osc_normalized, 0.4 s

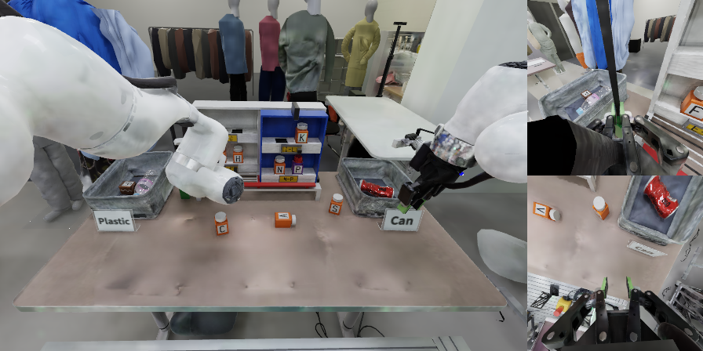R 381 -376 180, 17 6 -98, 35 -94 0, 43. L 626 284 138, 73 63 -27, 65 -76 -1, 11. Camera -58 15 561, 83 -3 -55, -2 -100 2

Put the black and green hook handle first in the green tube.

[0.000, 0.000, 0.000, 0.000, 0.000, 0.000, 0.03, -0.005, -0.001, -0.068, 0.000, 0.000, 0.000, 1.00]
